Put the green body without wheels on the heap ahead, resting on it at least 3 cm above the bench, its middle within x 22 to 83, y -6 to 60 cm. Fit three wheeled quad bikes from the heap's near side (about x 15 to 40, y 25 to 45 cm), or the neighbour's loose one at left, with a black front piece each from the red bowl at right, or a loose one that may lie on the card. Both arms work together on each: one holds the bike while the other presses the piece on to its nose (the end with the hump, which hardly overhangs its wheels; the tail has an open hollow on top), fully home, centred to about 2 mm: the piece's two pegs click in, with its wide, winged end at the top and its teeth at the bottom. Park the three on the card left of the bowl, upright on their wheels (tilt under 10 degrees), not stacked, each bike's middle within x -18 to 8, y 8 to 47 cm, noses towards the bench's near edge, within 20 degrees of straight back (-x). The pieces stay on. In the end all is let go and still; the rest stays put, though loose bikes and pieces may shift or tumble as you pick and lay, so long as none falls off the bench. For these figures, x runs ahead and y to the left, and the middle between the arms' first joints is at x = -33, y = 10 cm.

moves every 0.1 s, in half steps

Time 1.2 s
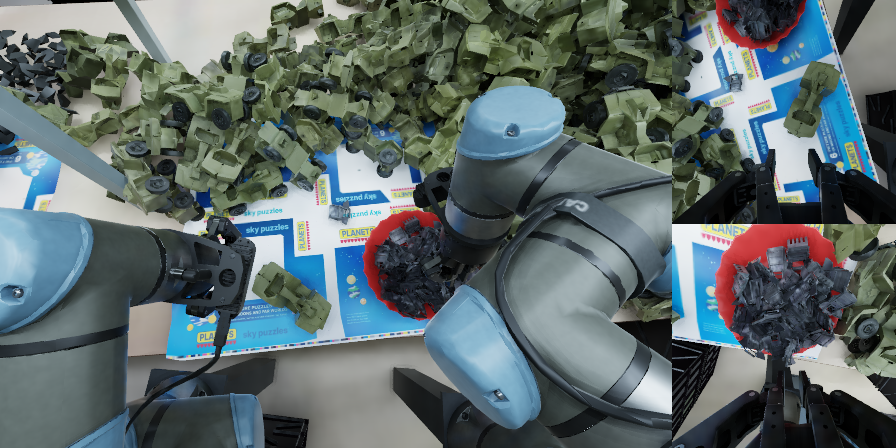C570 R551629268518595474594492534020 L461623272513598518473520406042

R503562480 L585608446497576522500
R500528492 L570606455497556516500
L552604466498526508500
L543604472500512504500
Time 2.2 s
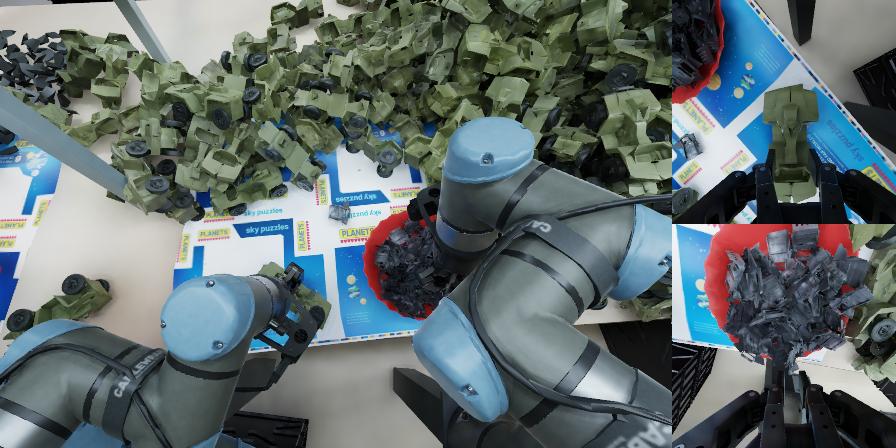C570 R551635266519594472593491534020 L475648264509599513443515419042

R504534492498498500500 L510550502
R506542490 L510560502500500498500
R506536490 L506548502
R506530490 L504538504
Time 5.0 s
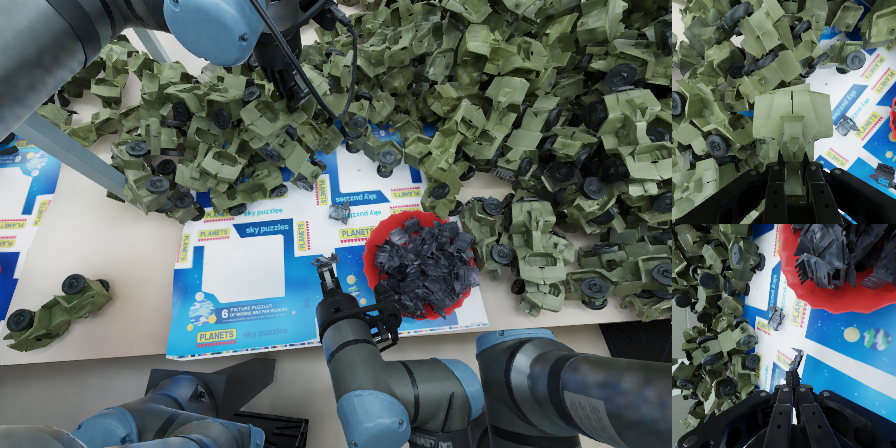C570 R493651280483566573520575437002 L478612354499600506571505430019

R484528505506512506498 L501512658494430496490
L501512656494430496490
L501510656494430498490
L501512656494430498490
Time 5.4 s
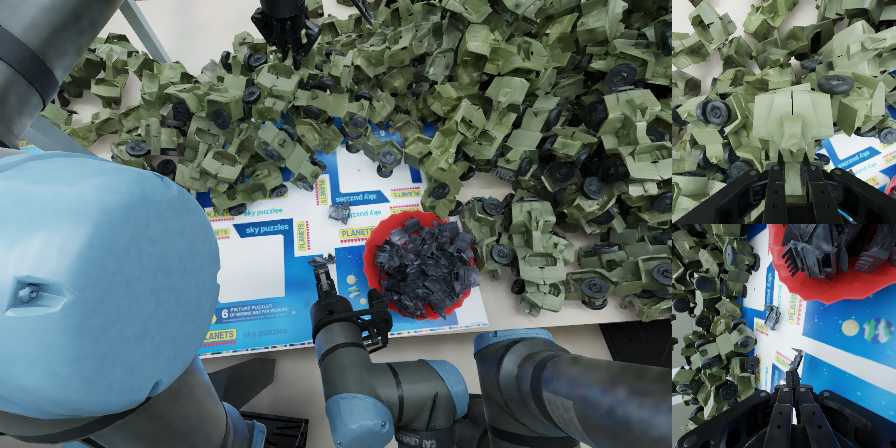C570 R491652280483565575517576438002 L478614383499600502594501467019

L501512656494430498490
L502510598496454498490
L500504542498480498490
hold
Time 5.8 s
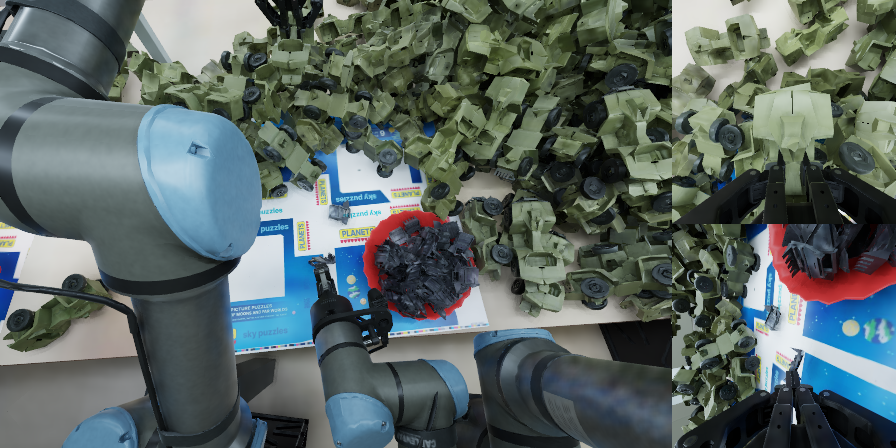C570 R491652280483564575517576438002 L478616399500600500600500492019

hold
hold
hold
R500512500 L500524498500500504490
R500526500 L500550498500502506490
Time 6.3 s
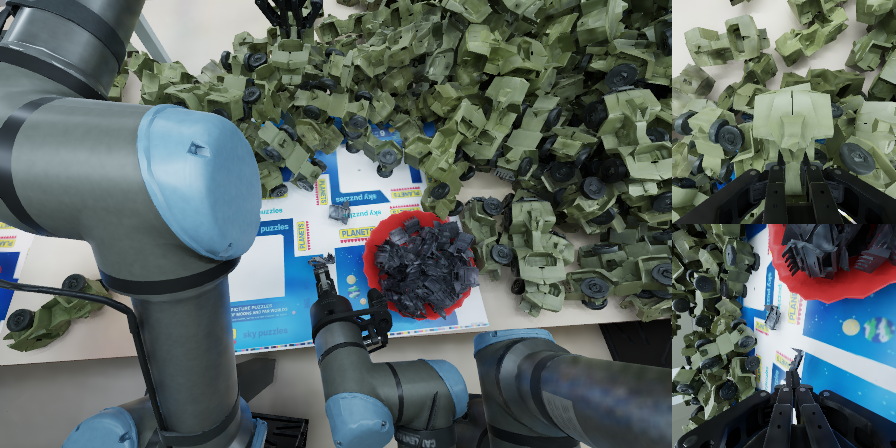C570 R491653280483564575517576438002 L478618399499600500600501492019

R502536500 L498556498500502506490
R502536500 L500542498
R502524500500500498522 L500530500
R502512500500500498522 L500526500
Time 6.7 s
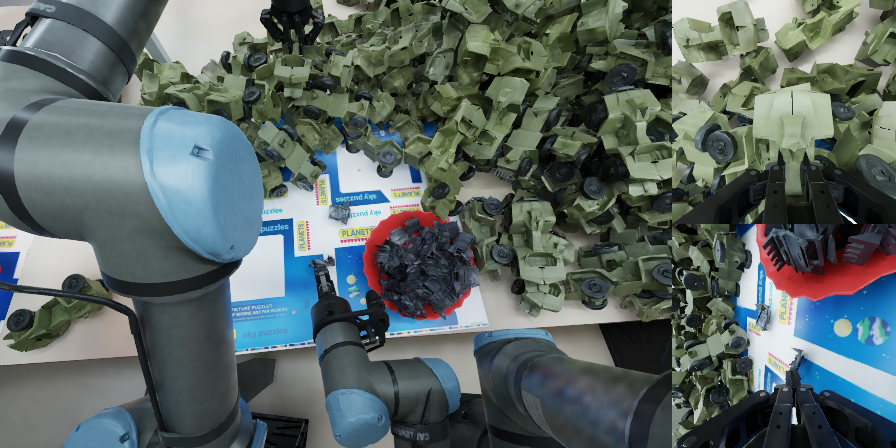C570 R491658280483564575517576438009 L478625399498600500600502491019

R505510484500500500521 L500514500500500500523
R507516468500500500509 L500510498500500502523
R510522456 L500482500500500502523
R510522456 L500462500500500500515
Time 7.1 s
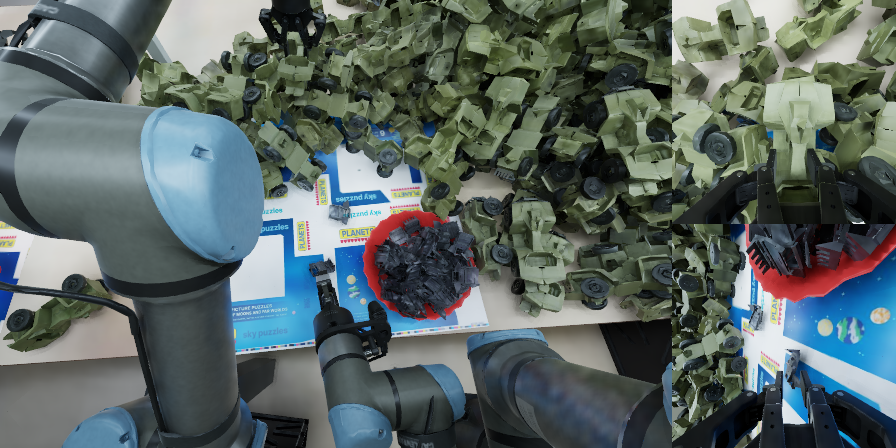C570 R493661275484565575517576438023 L478624399497600500600503491041

R508490466 L500422500500502498500
R507458476 L496404498498506498500
R502462500477536513540 L473418487492536490500
R497490516453570524540 L449456474485564481500
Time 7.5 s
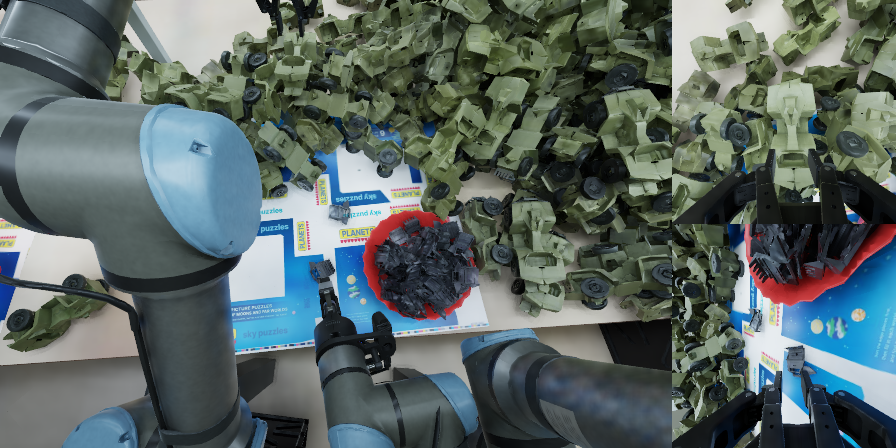C570 R493657272489569571507572431032 L475610397501600497598498479042

R495510530434598533540 L428492461479590473500
R497512528433598531530 L424492459479596473500
R497512528433598531518 L420498458479600471500
R495512528433598531505 L420498460479598471500
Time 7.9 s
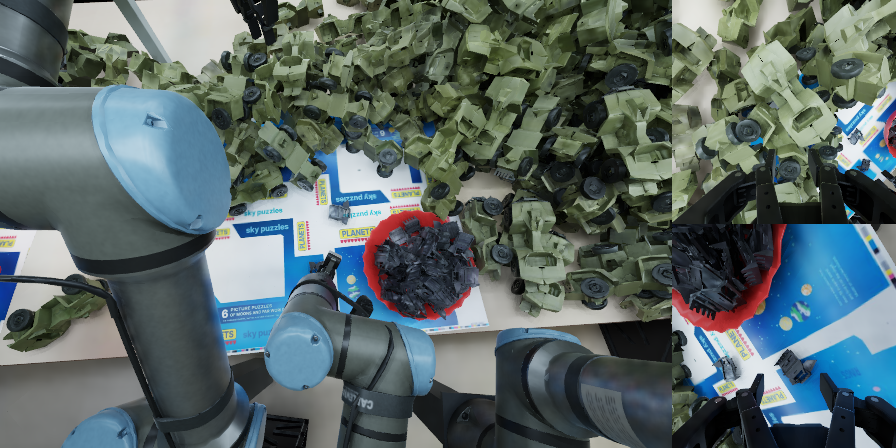C570 R492659277507593536447534422068 L461609390511597480567477429042

R495512528435598531500 L420504460477598471500
R493512528435598531500 L420502460477598471500
R495508516457562520500 L418504460479600473500
R500504506482526509500 L418504460479600471500
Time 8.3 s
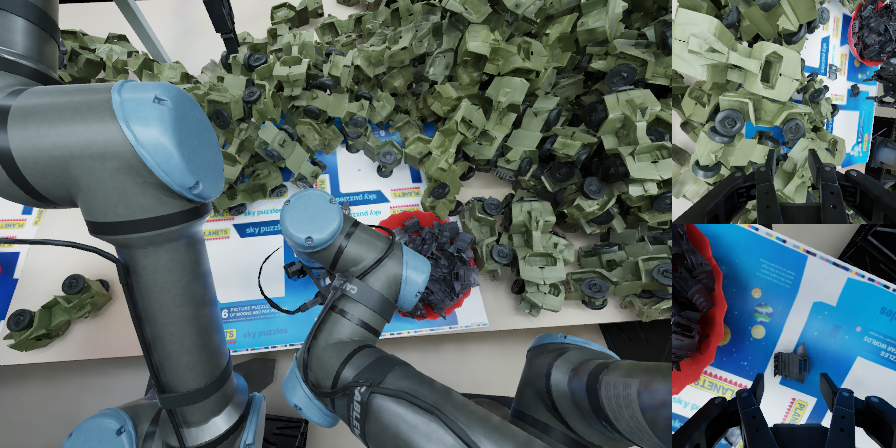C570 R491660282500600500412500453068 L446608382509591459508459409042

R500502496 L420508460479594473500
R502502500 L420510460479588475500
L426536465487556485500
L433558467492530492500
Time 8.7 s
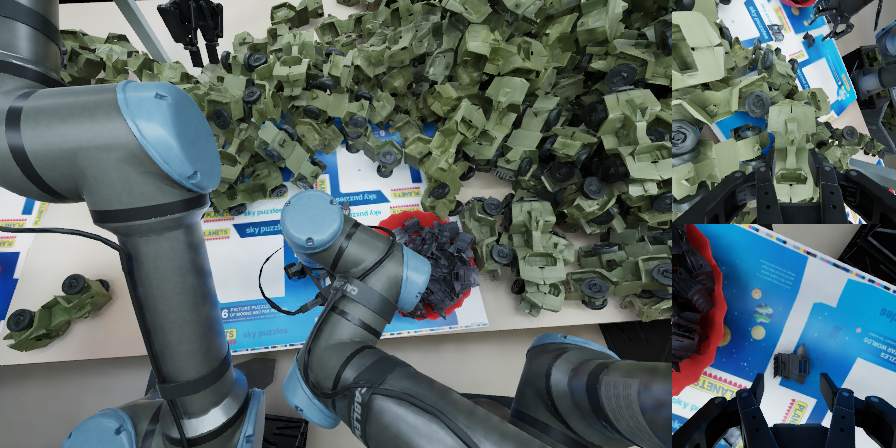C570 R491660281500600500412500453068 L432613375499585448461451422042

L461544480498506498500
L482516491
hold
hold
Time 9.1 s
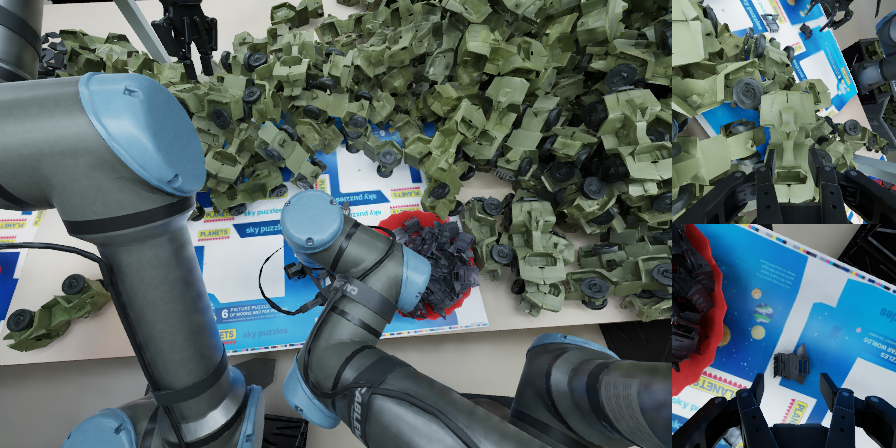C570 R491660282500600500412500453068 L429616374499585447459451423042

hold
L500526490
L501548478500498500500
L501554472
L501538476
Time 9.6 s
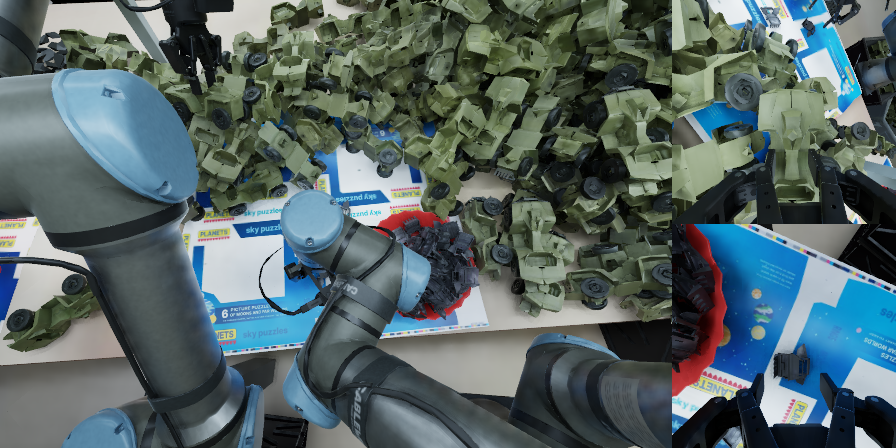C570 R492660281500600500412500453068 L429624370499585447459451423042

L501530482
L501526482
L500516490500498500460
L500506494500498500460
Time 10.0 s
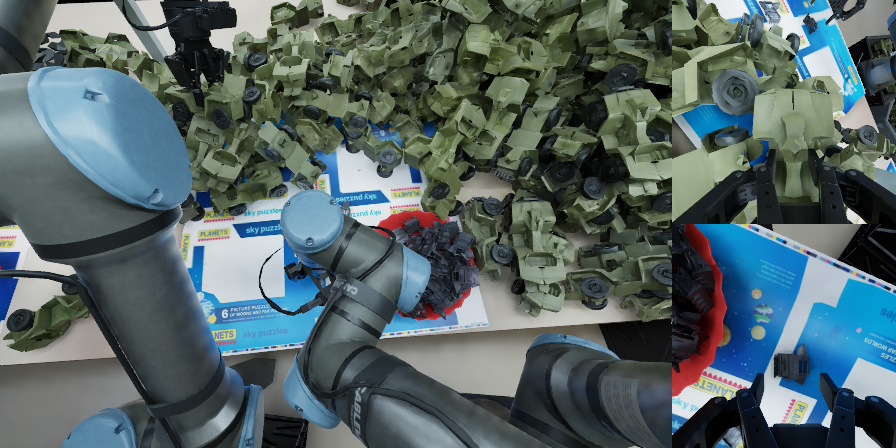C570 R492660281500600500412500453068 L429628367499585447460451423033

R498522498500504500500 L500498502500500500460
R496542496500506500500 L502498500500500500475
R496548496500506498500 L502464500500500500481
R498536498 L502430500500500500481
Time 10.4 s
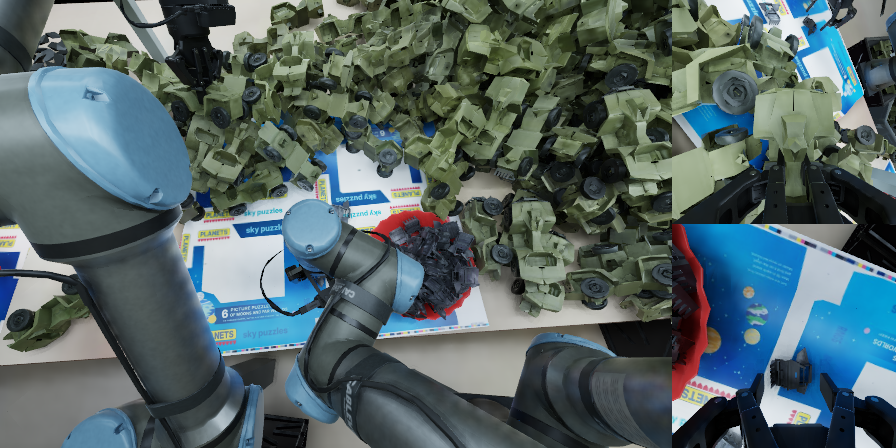C570 R491667281500600500411500455068 L429625367499585447460451423019

R498530498 L504406494502500500481
R500528498 L507410488504498500490
R498518498500500500493 L524440453516490503490
R500508500500500500493 L539458426526484503490
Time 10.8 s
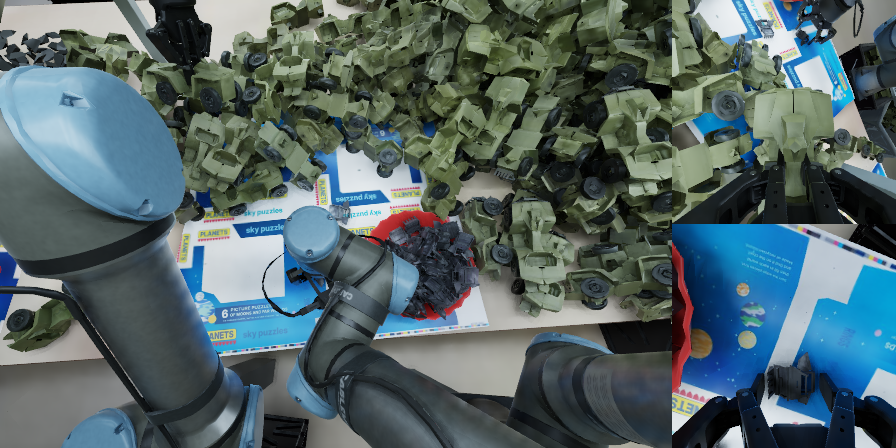C570 R491671281501600500411501455064 L431611363500587451463455419019

R498500500500500500460 L557488388536480506490
R498500500500500500460 L563496381540478506490
R500500500500500500460 L568504369542476508490
R500498500500500500460 L566502369542474506490
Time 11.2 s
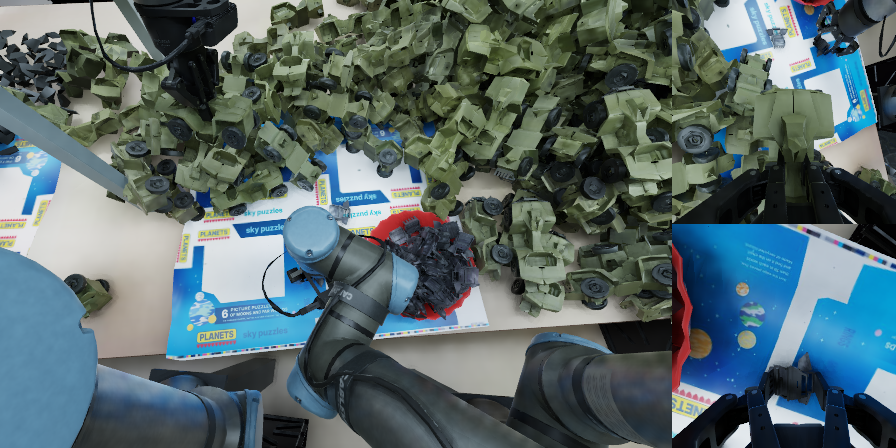C570 R491671281501600500411501455054 L442611341501597474477475406019

R500464500500502502460 L566504371538476500490
R502428500500502502460 L568508371536478494490
R518396501497516522490 L570514373523484471490
R536392500494530538490 L572520373514490453490
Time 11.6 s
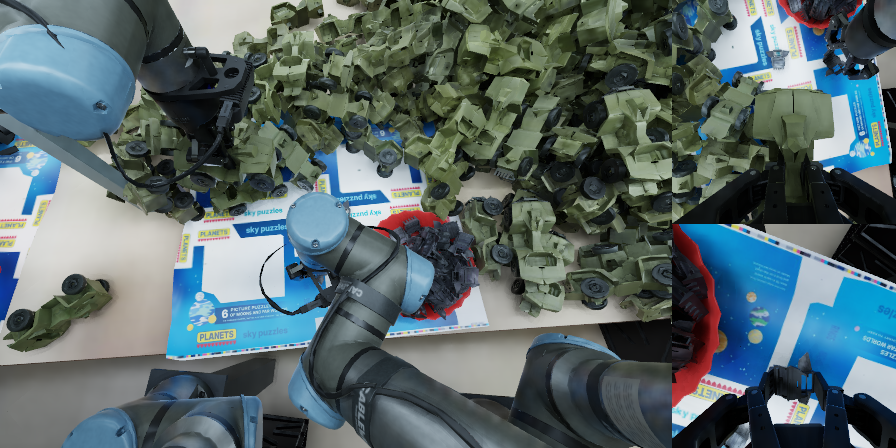C570 R493659281494600499408494460054 L454613317513599494488495401019

R560386499491546558490 L573526379499500426490
R566382499491554566490 L575530381494504414490
R574382501491558572490 L573540397492508418490
R572382501489558572490 L572548409493506432490
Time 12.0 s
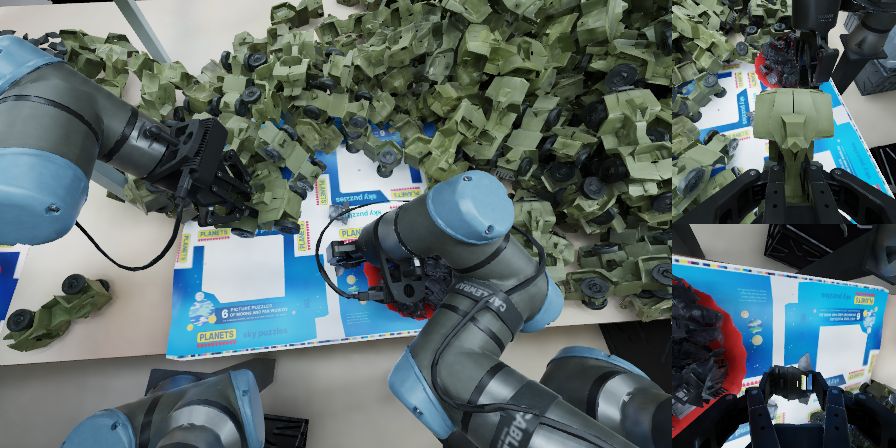C570 R505638281454589502411455493054 L468619297558581490485499401019

R546394502491546558490 L571562431496504460490
R520406503494538546490 L569570445497502476490
R470428505497520524490 L568580459500500492490
R444442505497510512490 L568582463
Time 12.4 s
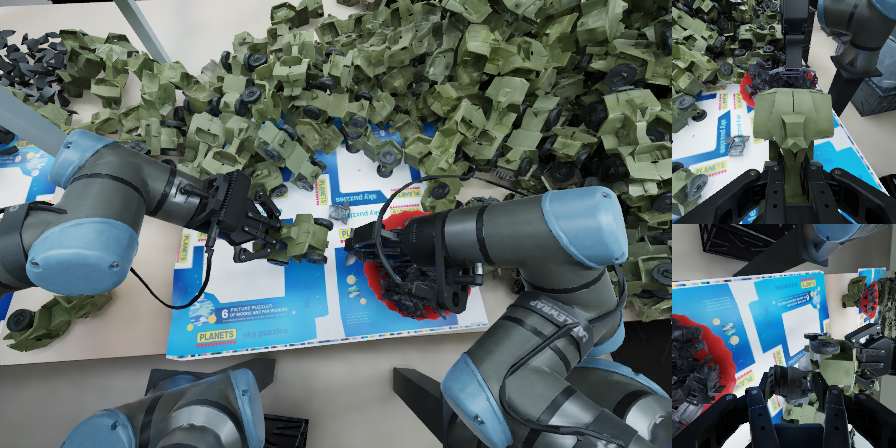C570 R507622281435575511426434512054 L480632287569571488483500401019

R448466504 L545552478
R478486501 L518522491
hold
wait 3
R492508500502500498490
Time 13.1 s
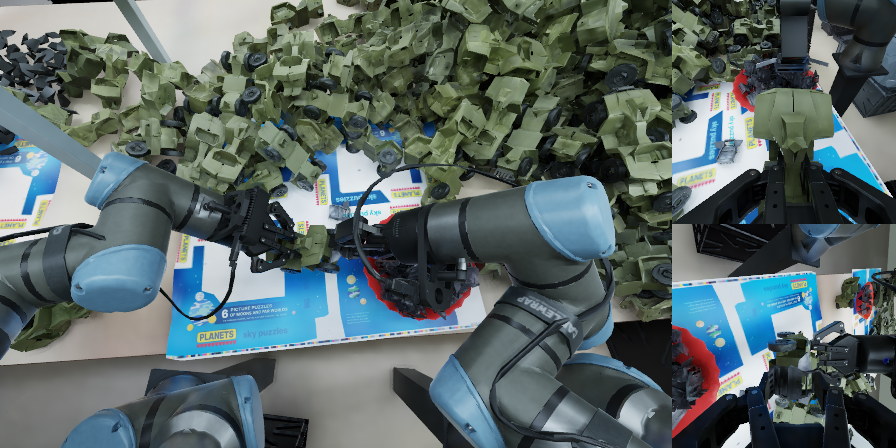C570 R502619282434575511426433513054 L484637285570571488483500401019

R486516499
R482520501
R486520501
R486518503
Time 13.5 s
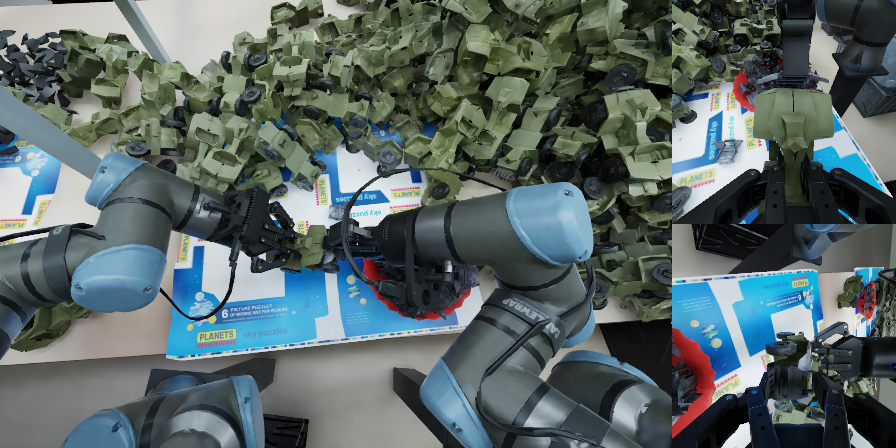C570 R499622282435575512426434512054 L484637285570571488483500401019

R486518501
R490512502
R496506500
hold
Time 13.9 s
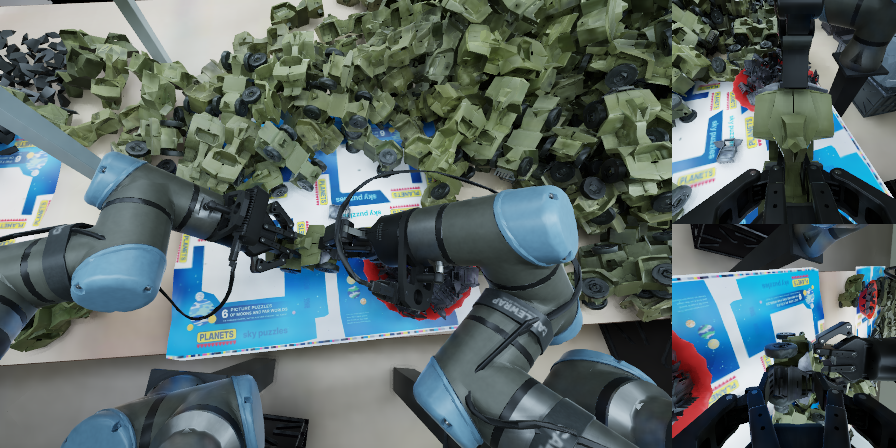C570 R498624282435575512426434512054 L484637285569571488483500401019

hold
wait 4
R498502498500500500514
R498502498500500500514
R516482497500500500514
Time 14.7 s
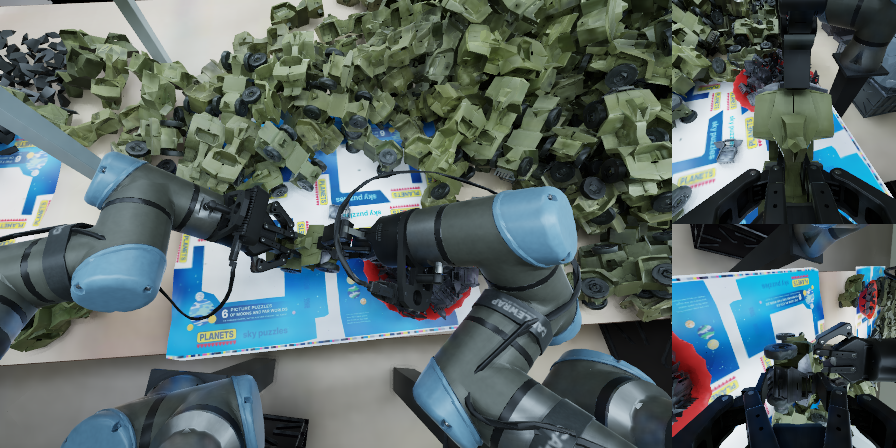C570 R497624282435575512426434512063 L484637285570571488483500401019

R534462494500500500509
R580460500501500488460 L460498492515534513490
R612474505501500478460 L421498484531566525490
R645506519504500464460 L387496479545590534490
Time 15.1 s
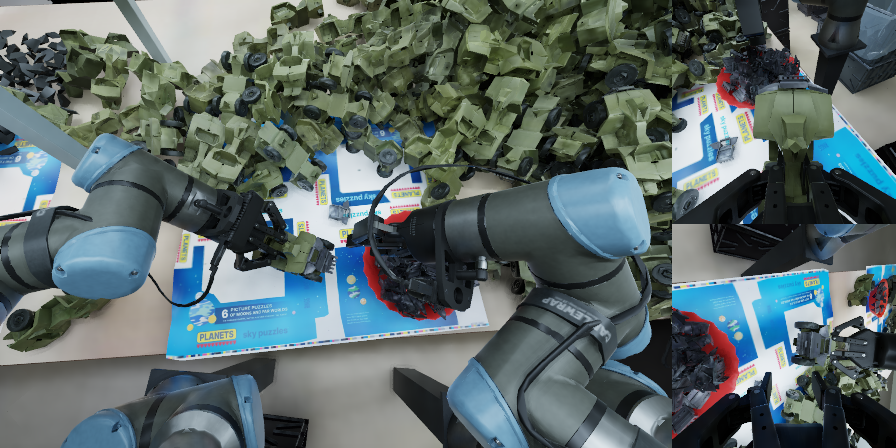C570 R513619282442581512420441512043 L475637283559579481459509409019

R651528525504500458470 L387498479545588534490
R655544529502500452485 L387496481545588534490
R653544529502500452495 L387498483542590536490
R647546529502500454500 L387498483543590534490
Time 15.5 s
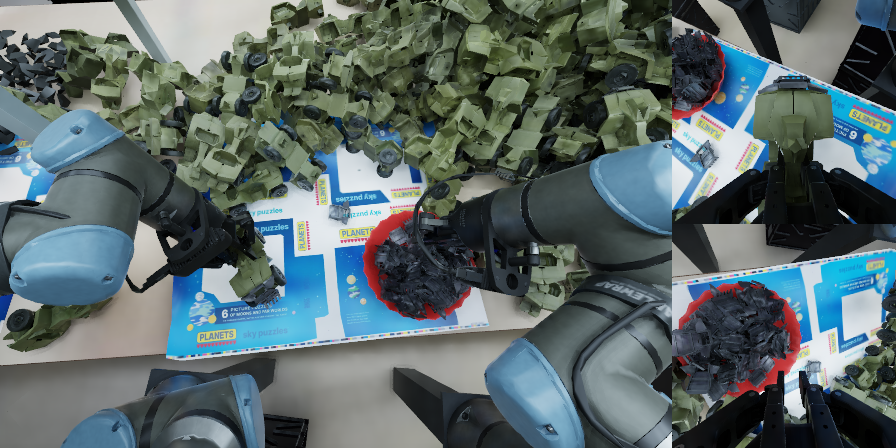C570 R540626287468594513407466511020 L455636280528594480415515450019

R641548528502500456500 L387498483543590534490
R589564524501500470500 L393506483539580530490
R543580518501500484500 L397516485535570528490
R506560508 L409542486523546519490
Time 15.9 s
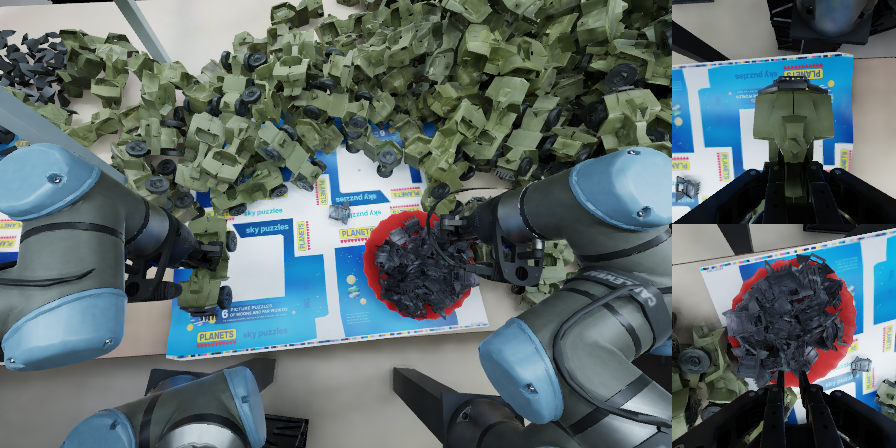C570 R555637291484598514402483511020 L435638277504600496400504499019

R502526502 L419558486515530513490
L429578487506512504490
L432586489502506502490
L458560492
